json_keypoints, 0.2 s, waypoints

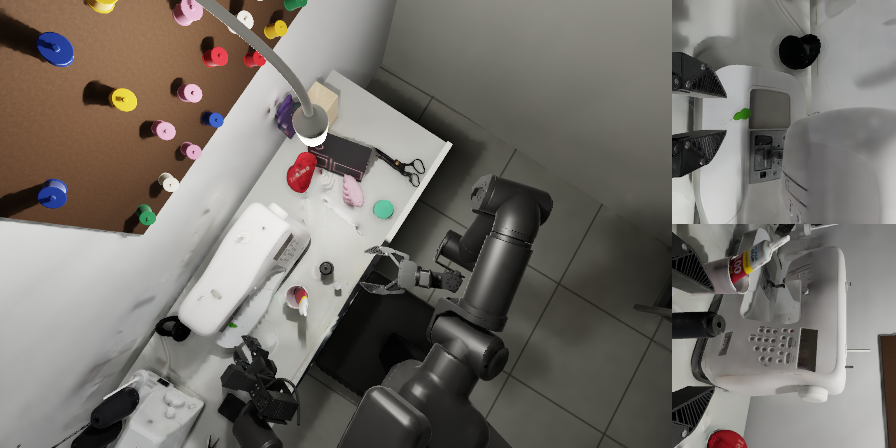R 246 -239 194, 87 42 -24, 43 -90 -1, 86. L 401 149 162, 68 0 -73, 0 -100 0, 33. Camera 316 -211 1154, 6 -9 -99, -82 -57 0
{"right": {"points": [141.4, -289.7, 223.3, 223.1, -191.2, 194.7, 269.1, -286.6, 193.4]}, "left": {"points": [319.5, 149.6, 249.6, 400.9, 122.9, 161.5, 401.0, 176.0, 161.5]}}

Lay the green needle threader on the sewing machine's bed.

{"right": {"points": [141.4, -289.6, 223.2, 222.9, -190.9, 194.6, 269.2, -286.7, 193.3]}, "left": {"points": [317.0, 149.3, 252.6, 398.6, 122.1, 164.8, 398.7, 176.0, 164.6]}}
